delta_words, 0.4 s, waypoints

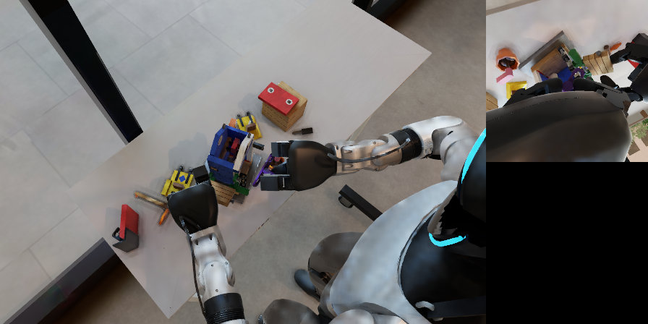R 53 573 231, -58 79 18, -71 -39 -59, 12, tips -19 80 126, -19 97 121, -51 43 53. L -81 621 215, 1 82 57, -7 -57 82, 25, tips 20 64 126, 15 91 124, 47 33 51. Camera 719, 0 91 41, 100 0 0

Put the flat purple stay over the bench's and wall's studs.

R left 28 down 31 near 28 tipaway 7 ccw 19 tipleft 8 close 12t500500500i500500500 L right 0 tipaway 0 open 6t500501500
